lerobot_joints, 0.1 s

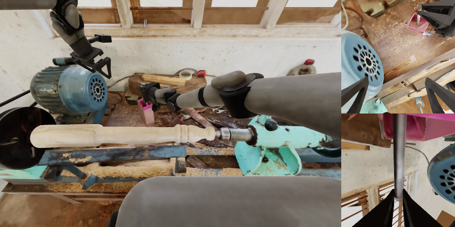R joints -64 -15 -106 -37 -84 30 -4, 634 204 245, 72 67 -17, -69 73 -2, 13. L joints -100 44 -91 -60 61 55 -51, 542 337 379, 21 -12 -97, -50 -86 0, 89. Torso joints 421. Base. Camera 64 59 637, 70 0 -72, 0 -100 0
{"right_j1.pos": -64.4, "right_j2.pos": -14.9, "right_j3.pos": -106.2, "right_j4.pos": -37.2, "right_j5.pos": -83.9, "right_j6.pos": 29.6, "right_j7.pos": -4.1, "right_grip.pos": 14, "left_j1.pos": -100.4, "left_j2.pos": 44.4, "left_j3.pos": -91.2, "left_j4.pos": -60.0, "left_j5.pos": 61.3, "left_j6.pos": 55.0, "left_j7.pos": -50.8, "left_grip.pos": 99, "t1.pos": 421.1, "forward.pos": 0.0, "left.pos": 0.0, "turn_left.pos": 0.0}

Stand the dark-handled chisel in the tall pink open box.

{"right_j1.pos": -57.9, "right_j2.pos": -17.8, "right_j3.pos": -106.3, "right_j4.pos": -30.1, "right_j5.pos": -86.9, "right_j6.pos": 30.6, "right_j7.pos": -2.2, "right_grip.pos": 0, "left_j1.pos": -100.4, "left_j2.pos": 44.4, "left_j3.pos": -91.2, "left_j4.pos": -60.0, "left_j5.pos": 61.3, "left_j6.pos": 55.0, "left_j7.pos": -50.8, "left_grip.pos": 99, "t1.pos": 421.1, "forward.pos": 0.0, "left.pos": 0.0, "turn_left.pos": 0.0}
